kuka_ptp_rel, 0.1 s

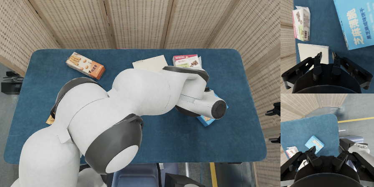R joints -9 -33 -17 -147 -9 114 25, 328 -423 318, 0 1 -100, -100 0 0, 85. L joints -20 39 -28 -108 69 133 -75, 501 -163 59, 44 20 -87, -79 -37 -49, 40. Camera 178 33 873, 35 4 -94, 14 -99 1

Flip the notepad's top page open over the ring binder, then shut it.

L: GRIP(40.0)
